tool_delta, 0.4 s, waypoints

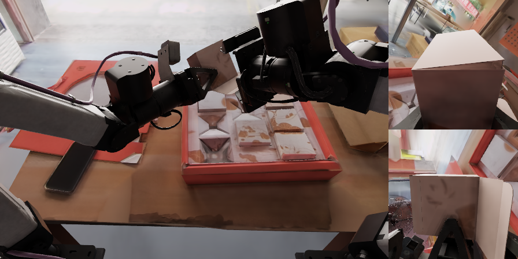R 69 297 442, -40 46 79, 32 88 -35, 85. L 16 337 480, 76 1 65, 52 -60 -60, 43. Camera 579, -2 73 69, 100 3 0

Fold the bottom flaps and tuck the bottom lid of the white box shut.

R507489497484508500504 L497506500497499503495
